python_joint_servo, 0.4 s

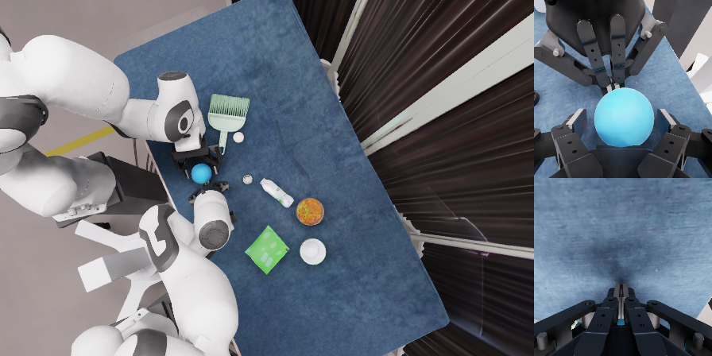R joints -12 35 47 -151 5 190 67, 325 101 25, 0 46 -89, -100 0 0, 1. L joints 30 15 -30 -154 -55 141 111, 326 142 41, -17 -62 -77, -97 26 0, 76. Camera 453 -58 1165, 4 9 -99, 91 -41 0
right.servo_j([-0.203, 0.609, 0.828, -2.641, 0.089, 3.314, 1.174])
right.gripper.move(0.001)
left.servo_j([0.524, 0.254, -0.520, -2.689, -0.953, 2.459, 1.942])
left.gripper.move(0.076)

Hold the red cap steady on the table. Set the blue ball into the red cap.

right.servo_j([-0.235, 0.598, 0.848, -2.655, 0.083, 3.306, 1.171])
right.gripper.move(0.000)
left.servo_j([0.534, 0.224, -0.519, -2.694, -0.944, 2.426, 1.935])
